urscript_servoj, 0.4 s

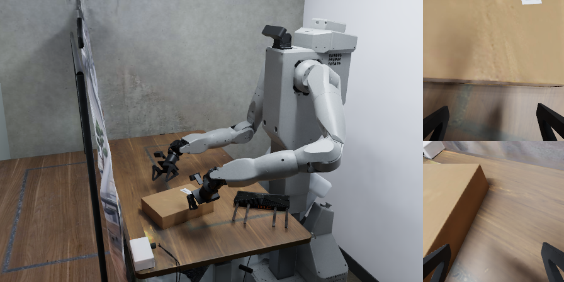R joints -16 -10 16 77 -13 -34 27, 707 -64 80, 63 59 -50, 56 -79 -24, 89. L joints 36 52 -52 -81 18 22 57, 613 259 91, 13 -57 -81, -96 -28 4, 87. Camera 1067 1629 908, -33 -88 -34, -94 35 0
servoj([-0.2830, -0.1829, 0.2862, 1.3452, -0.2356, -0.5947, 0.4629]) # right
rq_move(2) # right
servoj([0.6232, 0.9161, -0.9052, -1.4075, 0.3193, 0.3775, 1.0007]) # left
rq_move(9) # left

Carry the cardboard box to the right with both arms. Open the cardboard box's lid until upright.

servoj([-0.3600, -0.1696, 0.3127, 1.2340, -0.2388, -0.5868, 0.5042]) # right
servoj([0.7187, 0.8558, -0.9618, -1.3111, 0.2203, 0.3437, 1.0574]) # left
rq_move(6) # left
